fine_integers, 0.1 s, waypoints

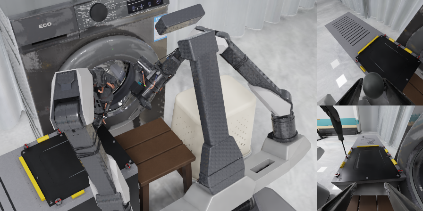R 341 88 487, 4 77 -63, 100 -5 0, 50. L 210 308 593, 21 30 -93, 71 -70 -6, 32. Camera -581 575 1467, 61 -42 -67, -56 -83 0
34080,8784,48702,-17466,-16506,-8238,4993,20964,30772,59275,-26844,-11133,-4575,3239

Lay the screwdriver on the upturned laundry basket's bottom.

34103,8768,48731,-17462,-16509,-8213,4988,20798,30884,58075,-26837,-11147,-4589,0
